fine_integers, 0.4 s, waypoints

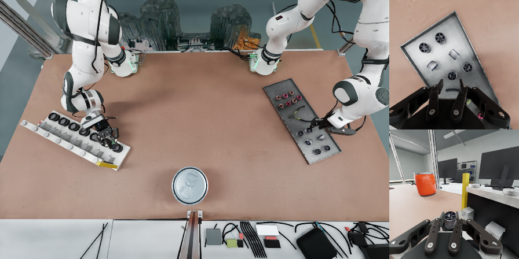R 613 -469 83, 83 52 -22, 53 -85 0, 36. L 500 740 80, 0 0 -100, -16 -99 0, 49. Camera 818 25 943, -33 -2 -94, 0 100 -2
61296,-46882,8251,-21288,-6142,-17042,3587,49959,73983,8021,31266,-2534,-40,4932

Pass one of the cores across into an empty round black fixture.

61112,-46946,7751,-21327,-6148,-17013,26,50199,74139,6466,31270,-2539,-39,4953
